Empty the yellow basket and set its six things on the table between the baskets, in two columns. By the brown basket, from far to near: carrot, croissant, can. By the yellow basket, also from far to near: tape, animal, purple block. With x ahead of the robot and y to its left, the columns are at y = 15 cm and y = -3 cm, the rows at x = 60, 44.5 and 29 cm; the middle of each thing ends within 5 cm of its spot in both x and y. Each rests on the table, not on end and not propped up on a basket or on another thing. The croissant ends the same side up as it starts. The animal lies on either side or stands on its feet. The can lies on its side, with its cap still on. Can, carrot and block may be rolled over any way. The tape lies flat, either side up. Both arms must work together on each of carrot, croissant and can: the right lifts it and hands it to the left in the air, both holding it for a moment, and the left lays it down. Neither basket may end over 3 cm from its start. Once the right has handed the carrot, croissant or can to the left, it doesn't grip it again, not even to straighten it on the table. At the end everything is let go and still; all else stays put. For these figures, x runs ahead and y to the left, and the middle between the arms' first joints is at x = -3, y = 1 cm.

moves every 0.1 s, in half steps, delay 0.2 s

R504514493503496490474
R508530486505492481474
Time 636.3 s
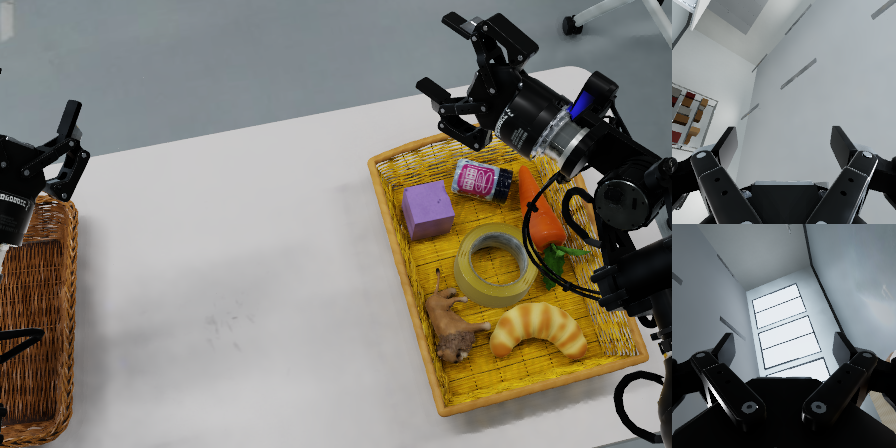C564 R523684395425501566523407527088e589688291 L425670373530466589437423491088e407696252

R519552478509490467483
R525566472514488458500
R528572466515486452500
R529574464516484450500
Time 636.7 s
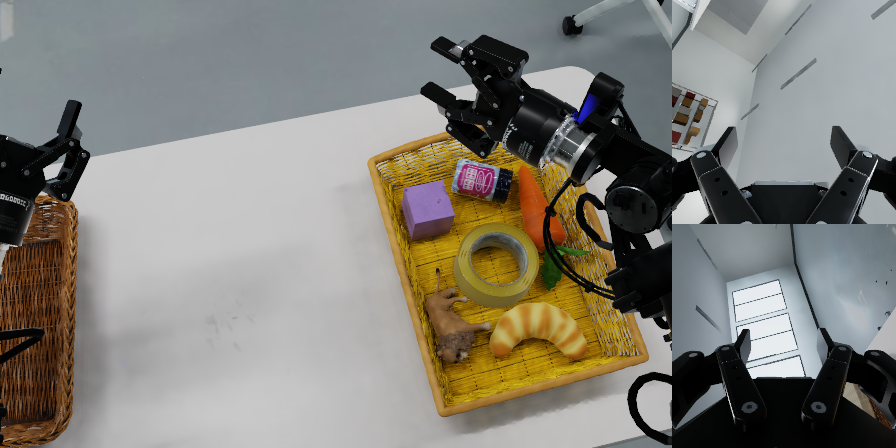C564 R525691391422510562505403523063e592687291 L425670373530466589437423491088e407696252

R529576464514482450500
R527576464514484450500
R525572463516484449500
R525572463516484449500
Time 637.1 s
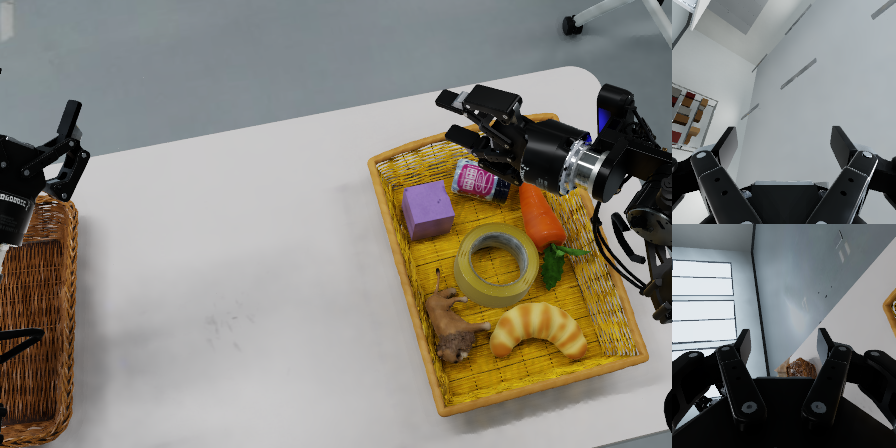C564 R531706385423532555468406510063e597685288 L425670373530466589437423491088e407696252

R525572463514484450500
R523570461514484450500
R521570460516484450500
R521570460516484450500
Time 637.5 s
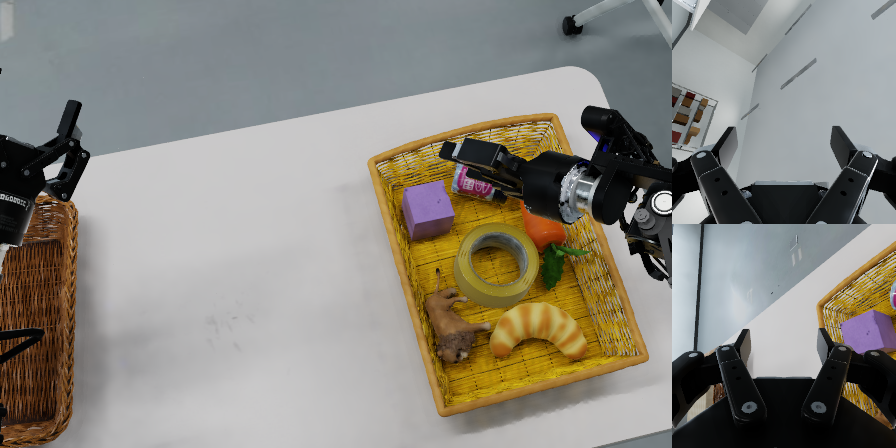C564 R536720378433553552436423494063e602683286 L425670373530466589437423491088e407696252

R522570458514484448500e518488488
R520568458514484448500e515490492
R520566460516484449500
R518566459516484450500
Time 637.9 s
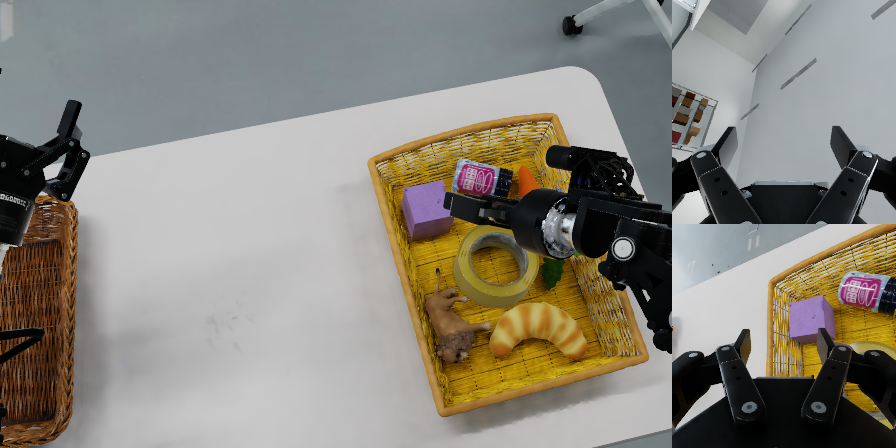C564 R541736369452570553412458477063e606682283 L425670373530466589437423491088e407696252

R517562461513486454500
R512556464511488460500
R506544471509490469500
R505534476506492477500
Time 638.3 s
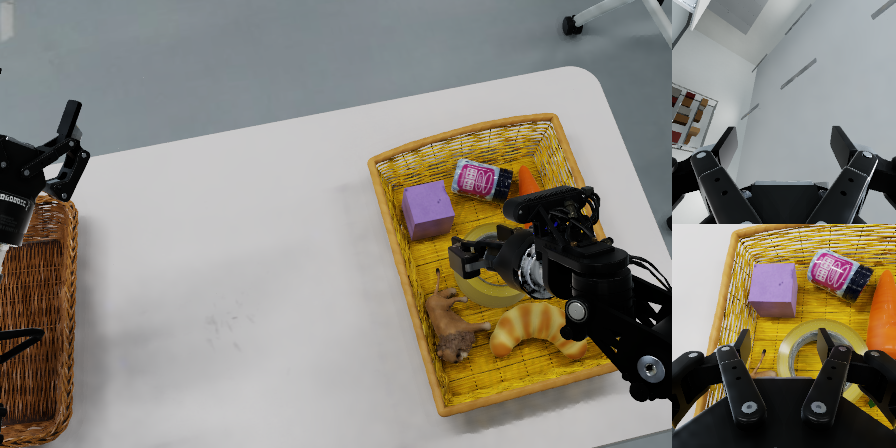C564 R546747364471576558406489467063e606682282 L425670373530466589437423491088e407696252

R501518488503496488500
R498508493
hold
hold
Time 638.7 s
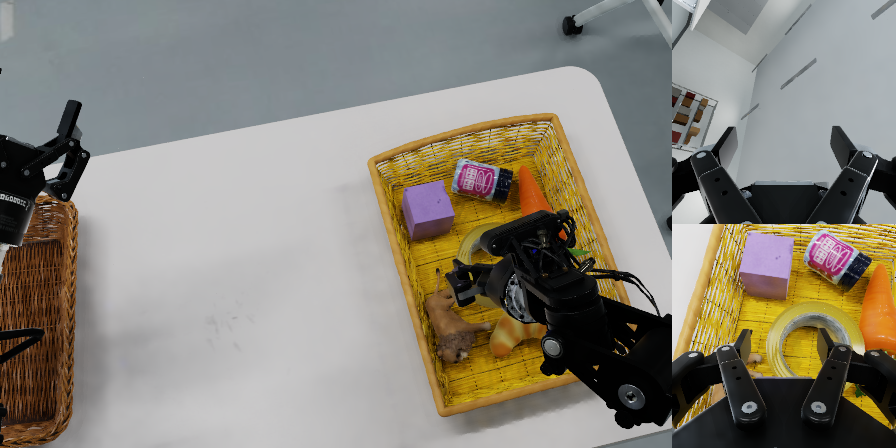C564 R547752360479577560407503462063e605684282 L425670373530466589437423491088e407696252

hold
R498524493
R496546491
R497556497
R495550511
R494538515
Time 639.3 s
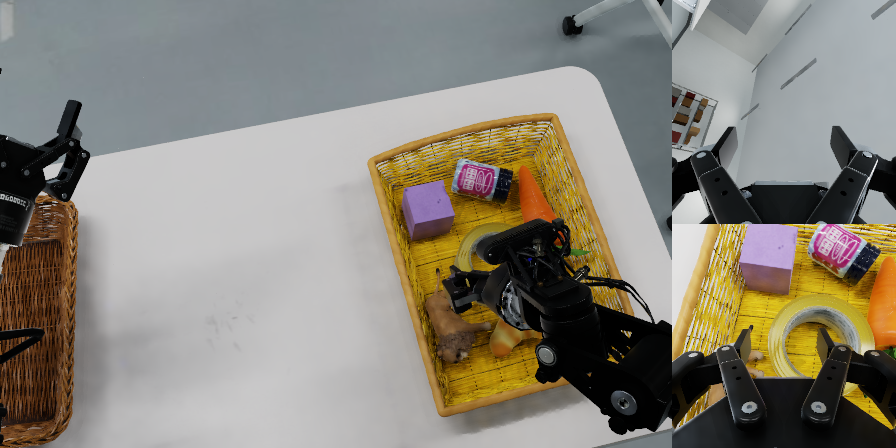C564 R546759360478577560407503462063e603687282 L425670373530466589437423491088e407696252

R494526515
R493512509500500500479
R495502503500500500479
R494498500502500501467
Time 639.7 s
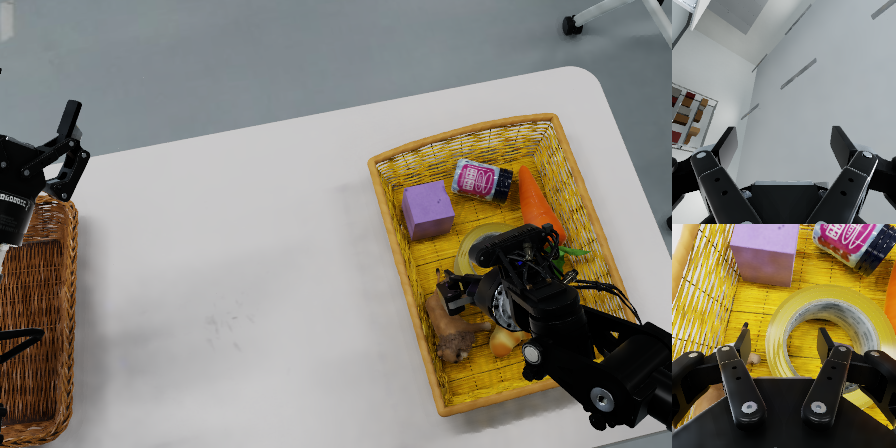C564 R545764362479578559407503462060e600689283 L425670373530466589437423491088e407696252

R494500498500500500478
R494500498500498500464
R499500498500498500474
R498500499500500500478
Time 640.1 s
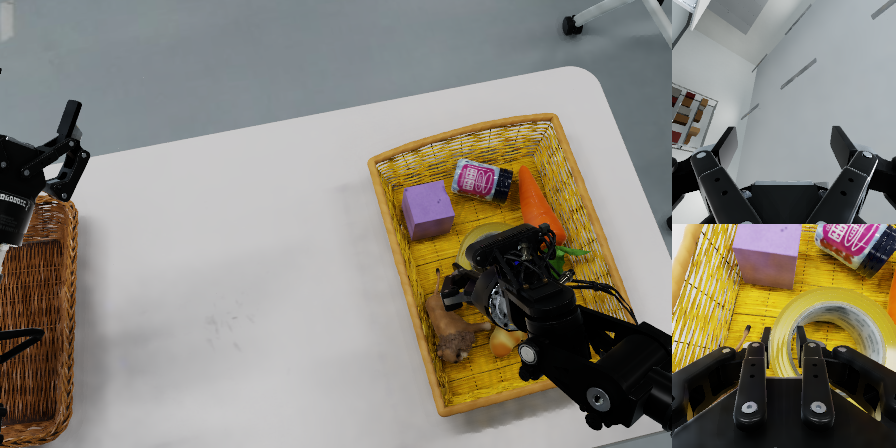C564 R544764362479577560407503462024e599690283 L425670373530466589437423491088e407696252

R498500499500500500478
R500500500500500500478
hold
hold
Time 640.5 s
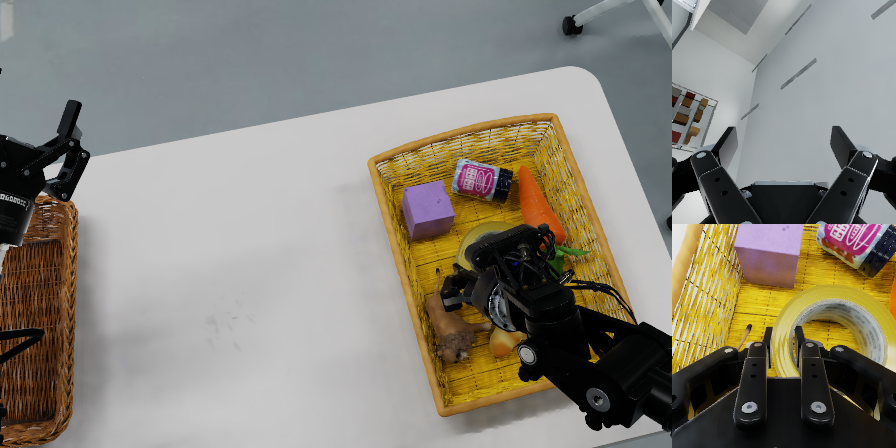C564 R544764362478577559407503462023e599689283 L425670373530466589437423491088e407696252

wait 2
R499474496 L511516491493506509484
R500448492 L523534484485512517484
R496410491504496501490 L533558470476520527489
R491388487506492500490 L544572462472524534500
R447392489515482500490 L547582457468528539500
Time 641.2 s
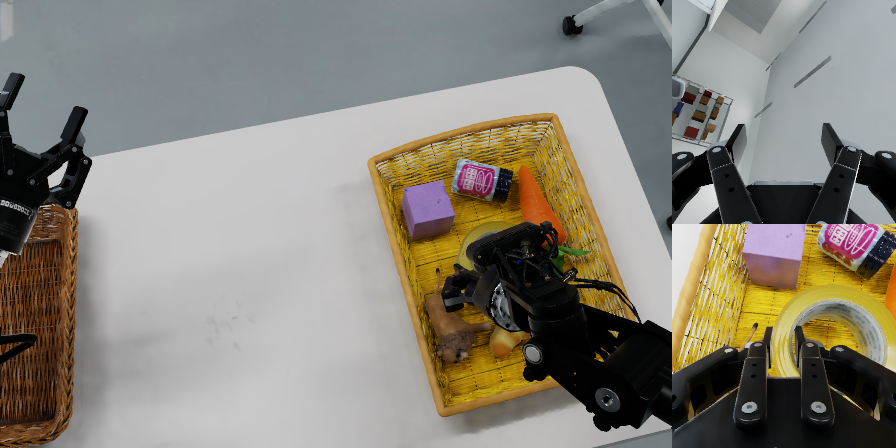C564 R544756359478578558408503461023e602687283 L430676370541478589445416504072e404694250

R407410493518472501490 L552584454466530538500
R375436492515470504490 L553580452468532539500
R368452496515472504490 L555580451468532541500
R361470501513474504490 L555580451468532541500
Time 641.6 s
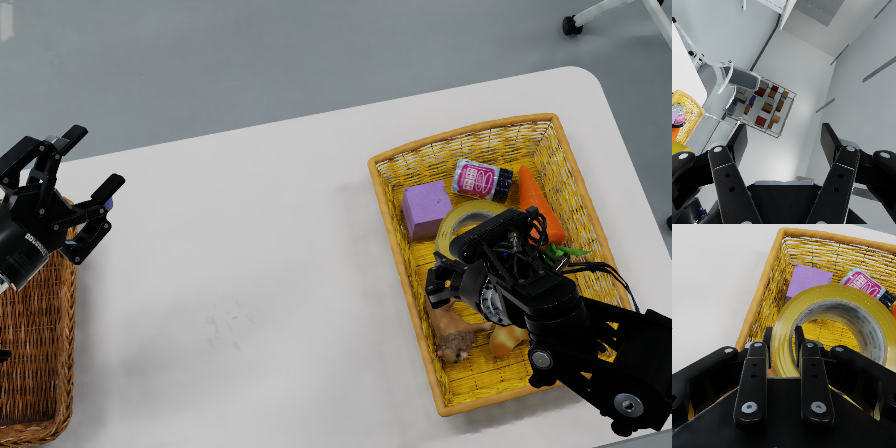C564 R532741357470574561414506450023e602683285 L439692362558508581470410531072e398690247

R361482507509476505490 L557578452468532539500e491448531
R361498515507478506490 L554574455471532536500e498446539
R365508523507480506490 L547570459473530536500
R383538538505484505490e399514526 L538552469480522526500
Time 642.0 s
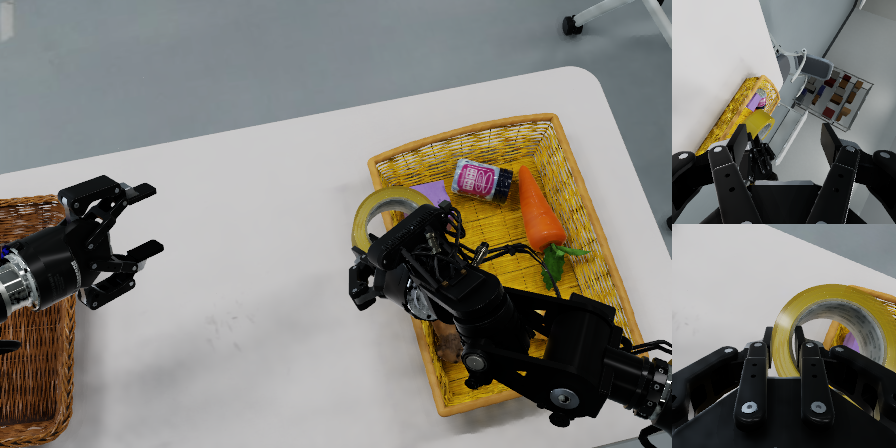C564 R502737358456568559425508434023e586687293 L452712350568547556509418557072e396681252

R399558551503486505490e395508520 L531538478486518521500
R445578555499492504490 L515520490493510510500
R476578558499492504490 L506500500
R503572551 Le497474503
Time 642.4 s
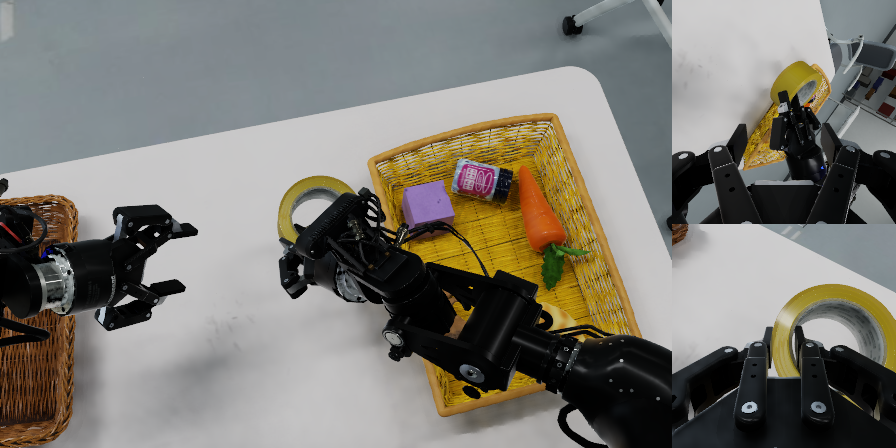C564 R482748366446565554433505426023e568689297 L458721345566562541528428564072e397672258

R504560538498498499490 Le496468505
R494540523 L493498502
R491528516 L498496501
R490512507502500501522
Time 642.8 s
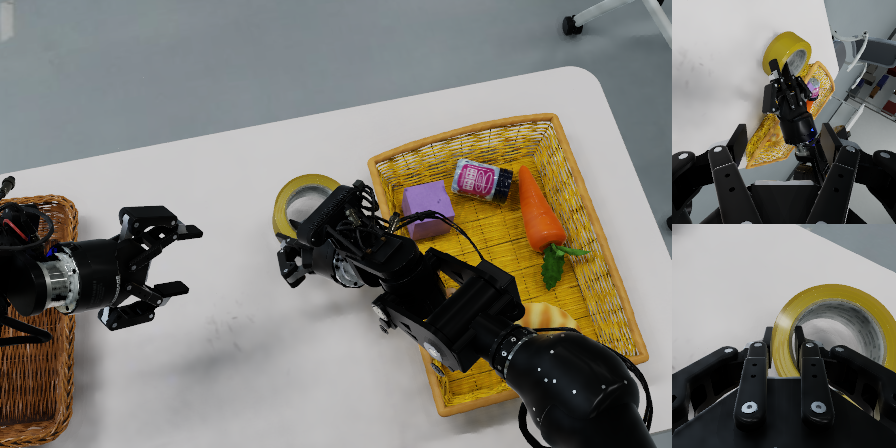C564 R482761373445566551434503425023e556690297 L459721345567562541528428563072e397668260

R493504504502500501522 Le499472504
R497500503502500501519 Le499472504
L495498503
L499496502
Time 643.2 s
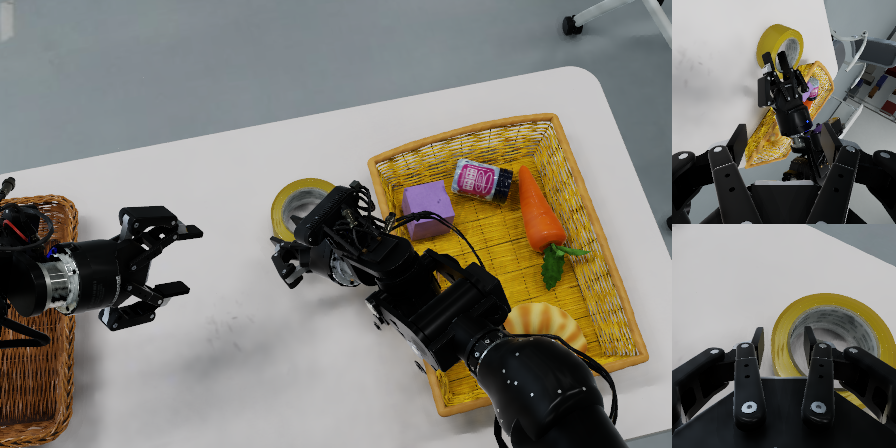C564 R481763374444565552434504425041e550690296 L459721345567562541528428564072e397666260

hold
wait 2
R508474494
R516450486
R557434489491508495500
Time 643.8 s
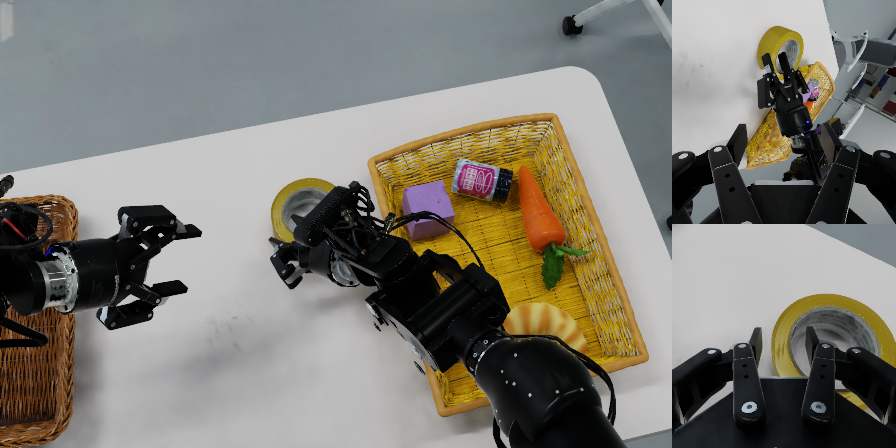C564 R481762374445565552434505425043e554689297 L458721345567562541528428563072e397665260

R590432496484518489500
R618438510485524486500
R629454513486524484500
R641476514484526481540
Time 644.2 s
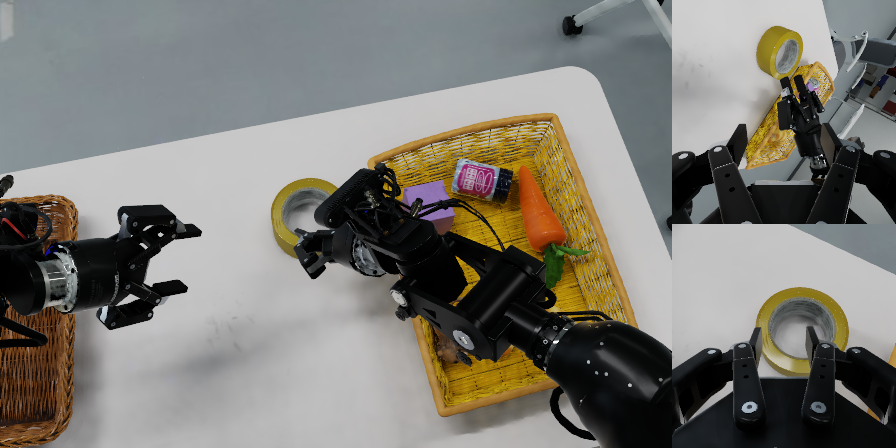C564 R496749372455573551427503432043e571685299 L458721345567562541528428563072e397665260

R641488514484528481540
R642502513483530479532
R642510511483532479513e532466503
R641520508484534477500e523468506
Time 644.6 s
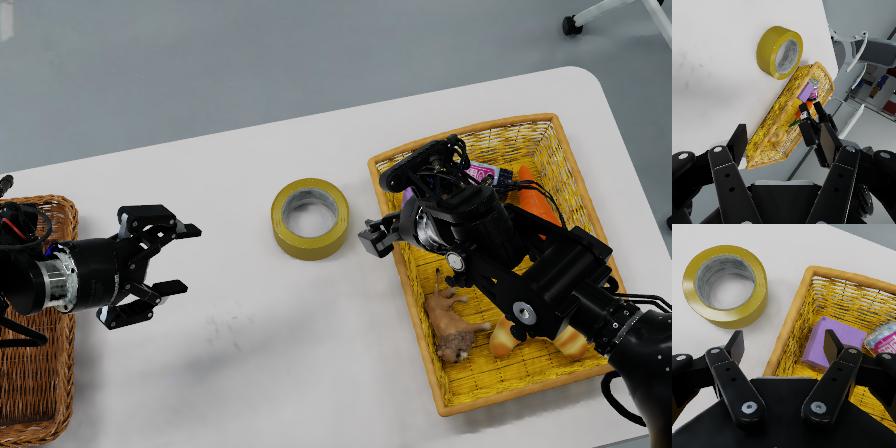C564 R521747375474583549417507445079e581681299 L458721345567562541528428563072e397665260

R644522511487534473500
R630526503486534475500
R620528500486534477500
R587518499488526482500e488480513
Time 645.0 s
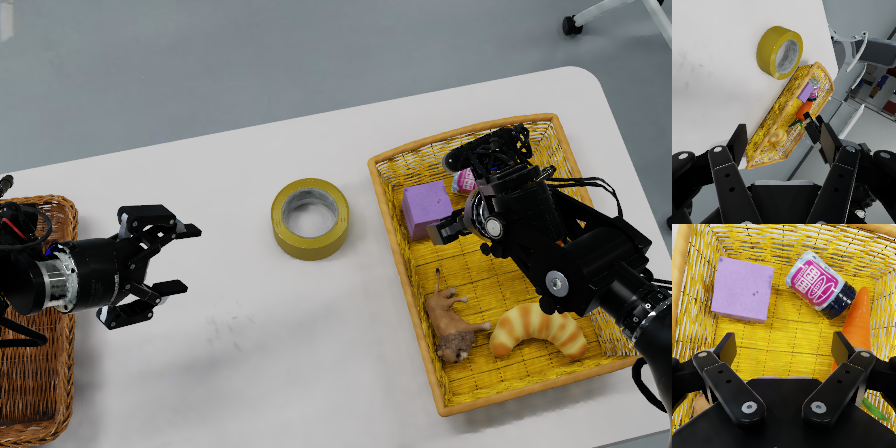C564 R550751376500591543408516464086e585677300 L458721345567562541528428563072e397665260

R565508499493518488500e490472514
R536496506498508491500
R517496505
hold
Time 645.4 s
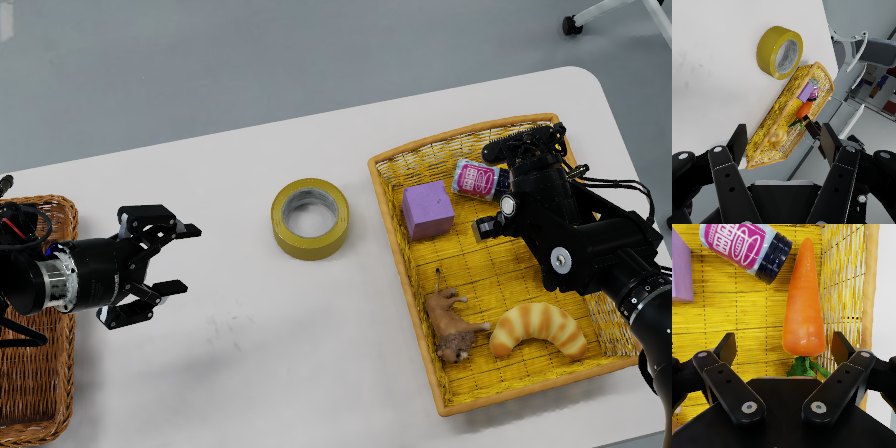C564 R566755375516592535406525478086e583674302 L458721345567562541528428563072e397665260

hold
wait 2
R513522504
R529542508
R528556504
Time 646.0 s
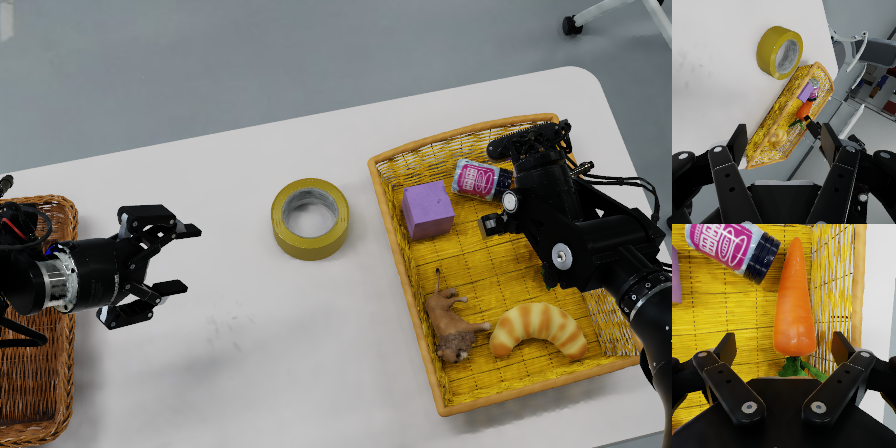C564 R568755376517592535406526479086e582674302 L458721345567562541528428563072e397665260

R513560499
R501550498
R503536497
R508516500500500500482
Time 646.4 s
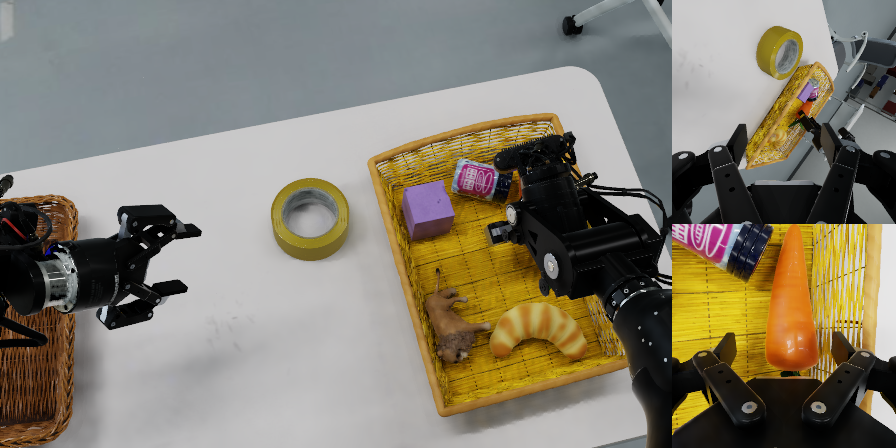C564 R571765377517592535406525479086e578677302 L458721345567562541528428563072e397665260

R513506499500500500482
R516500502500500500469
R518498501500500500479e505488504
R514498502501502498460
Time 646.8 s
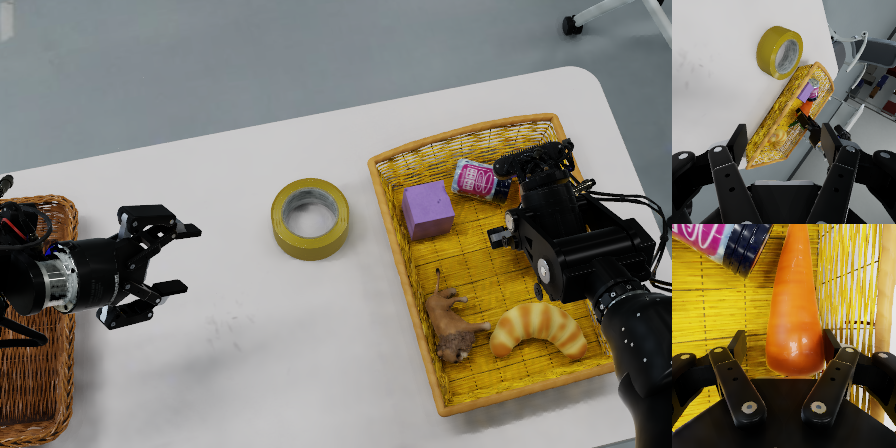C564 R572768377517592534406525478067e575679302 L458721345567562541528428563072e397665260

R509494505501500498460
R501498502500500500460
R500500500500500500460
R502500501501500498460
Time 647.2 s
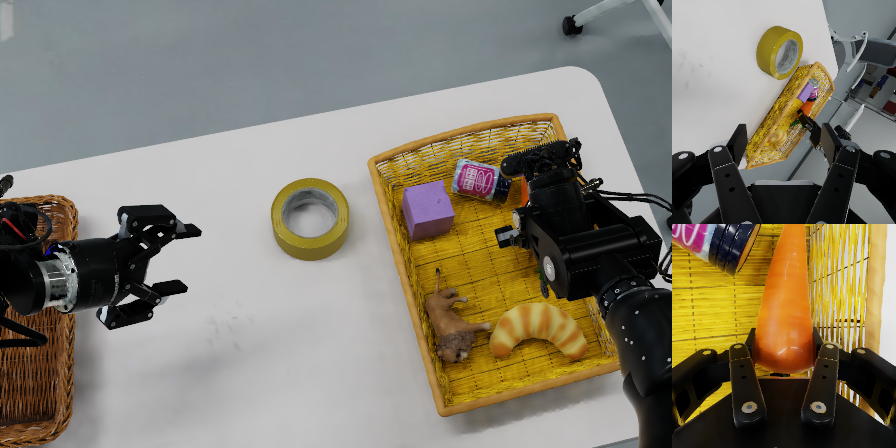C564 R574768378517593534405525479048e576677303 L458721345567562541528428563072e397665260

hold
hold
hold
hold
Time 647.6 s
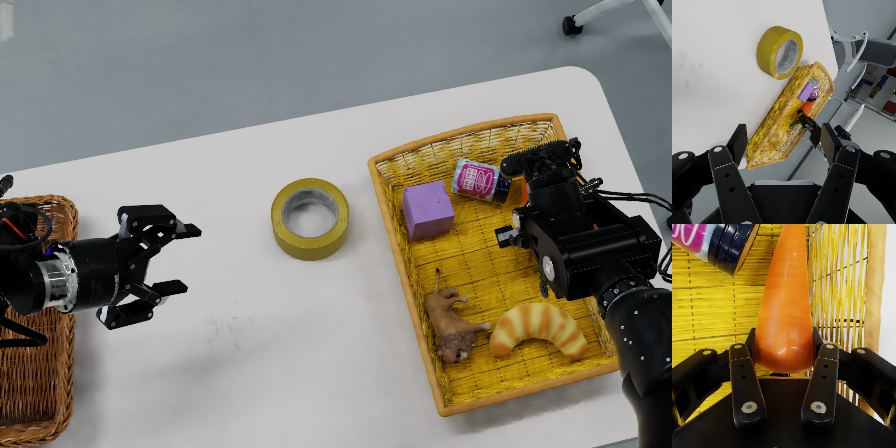C564 R574768378517592534406526479048e576677303 L458721345567562541528428563072e397665260

hold
R499472498
R497444497
R490404497505494505490
R483382493507486506490 Le501476504
R441396479514468508490 Le502472507
R400422466520454510490e559440481
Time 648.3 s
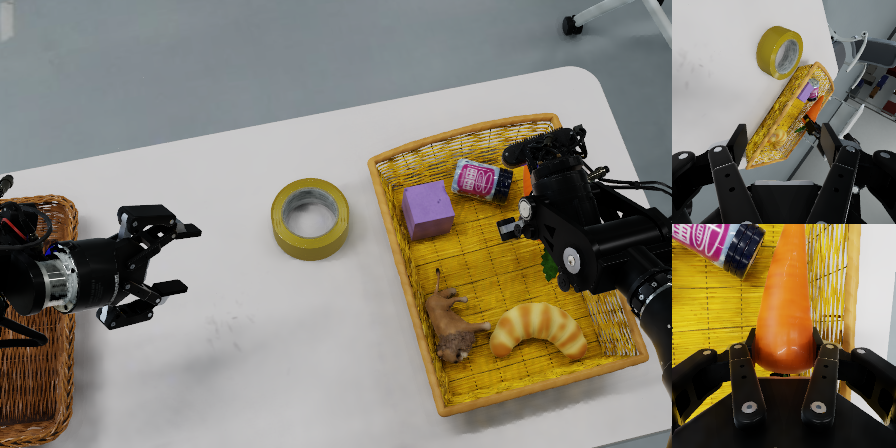C564 R571752376515592536406525475048e587669301 L459721345567562541527428564072e397664261

R373454450520448512490e537454487
R377464451521450508490
R371476449521450506490
R369484447521450506490 Le503480505
